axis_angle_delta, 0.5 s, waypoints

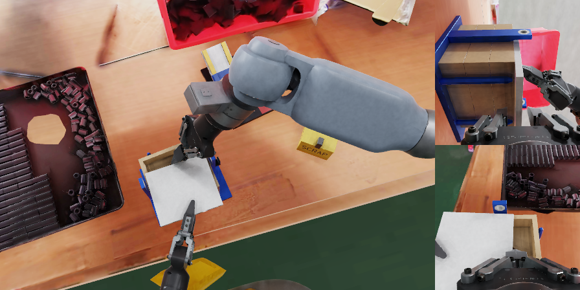R 461 104 113, -8 57 -82, 99 12 -1, 0. L 361 91 107, 89 -45 -1, 1 -1 100, 28. Camera 210 80 837, 34 -9 -94, -27 -96 0

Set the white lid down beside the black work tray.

right position: -0.1 0.0 0.0; rotation: 0.00 -0.65 0.76 0.2
left position: 0.0 0.0 0.0; rotation: -0.96 -0.21 0.18 0.4; gripper: 0.0
